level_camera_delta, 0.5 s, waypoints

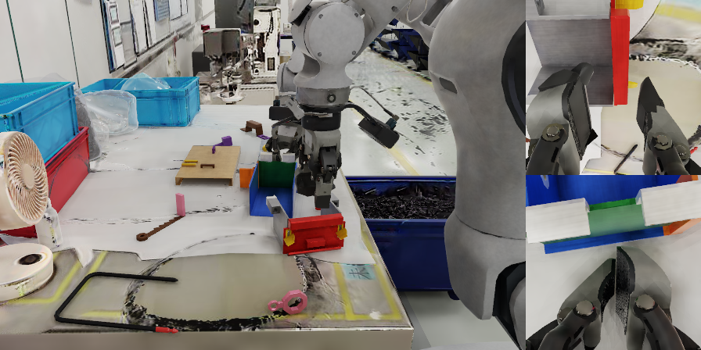R 37 372 929, -21 71 -67, -96 0 29, 0. L 87 298 646, 2 100 1, 22 1 -98, 28. Camera 400, 0 38 93, 100 0 0

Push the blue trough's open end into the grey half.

R500500500500500500500 L498542497500500502501
